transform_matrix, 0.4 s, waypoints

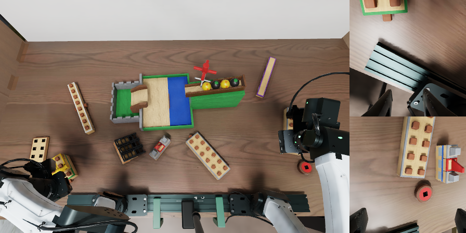R 200 -353 187, 20 -38 -90, -5 -92 38, 77. L 52 405 135, -2 -2 -100, 52 -85 1, 29. Camera 60 37 806, 34 2 -94, 0 -100 -2
right matrix: 0.979 -0.052 0.196 0.200 0.027 -0.924 -0.381 -0.353 0.201 0.378 -0.904 0.187; gripper: 0.077
left matrix: 0.852 0.522 -0.025 0.052 0.522 -0.853 -0.023 0.405 -0.033 0.007 -0.999 0.135; gripper: 0.029

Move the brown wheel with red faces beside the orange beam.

right matrix: 0.870 -0.447 0.207 0.191 -0.299 -0.814 -0.498 -0.362 0.391 0.372 -0.842 0.167; gripper: 0.078
left matrix: 0.858 0.514 -0.006 0.056 0.514 -0.858 -0.006 0.410 -0.008 0.002 -1.000 0.145; gripper: 0.028
